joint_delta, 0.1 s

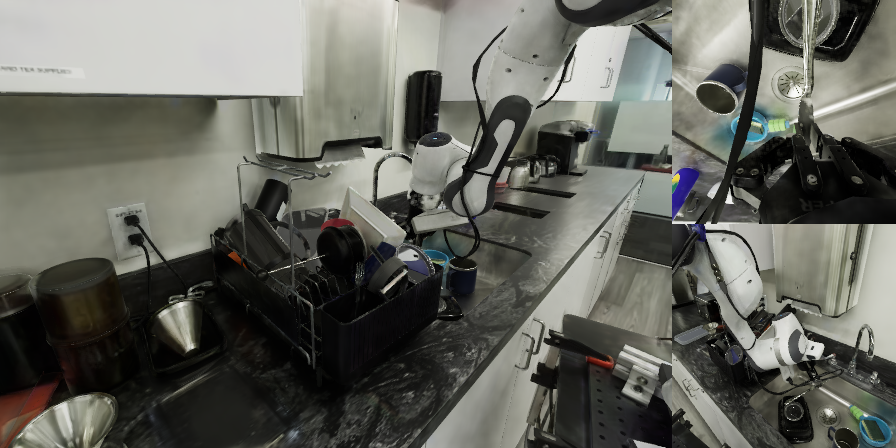R joints -15 33 -14 -121 -45 170 61, 570 -297 59, 20 -36 -91, 72 68 -11, 18. Camera 251 562 442, 55 -77 -34, -82 -58 -1

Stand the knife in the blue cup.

R653473300463368538719483
